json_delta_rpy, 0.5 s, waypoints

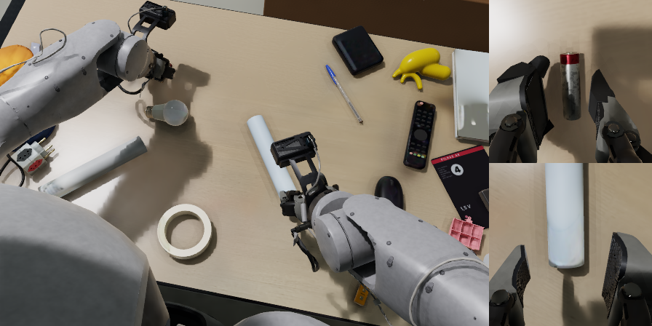R 325 -278 85, 50 28 -82, 50 -87 1, 55. L 585 48 18, 49 -12 -86, -24 -97 0, 27. Camera 36 -204 846, 40 4 -92, 16 -99 3

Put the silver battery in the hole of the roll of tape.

{"right": {"rotation": {"roll": 0.0, "pitch": -0.1, "yaw": 0.0}}, "left": {"position": {"x": -0.7, "y": -0.2, "z": -0.6}, "rotation": {"roll": 0.0, "pitch": 0.0, "yaw": 0.1}, "grip": 0.00}}
